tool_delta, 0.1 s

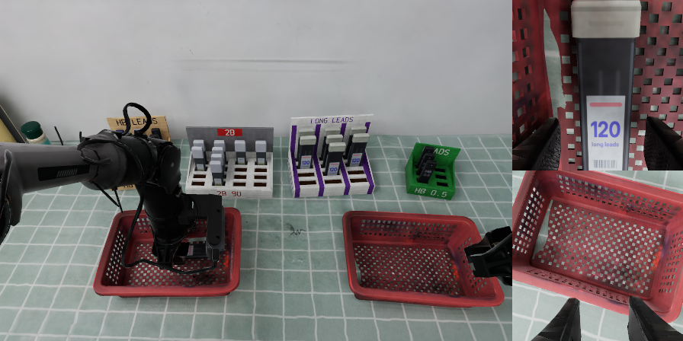R 262 358 203, -11 88 46, 97 0 23, 25. L -143 529 316, -1 100 3, 4 3 -100, 44. Camera 553, -1 73 68, 100 2 0

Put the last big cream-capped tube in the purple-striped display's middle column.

R500500500500500500501 L500502512500500500501
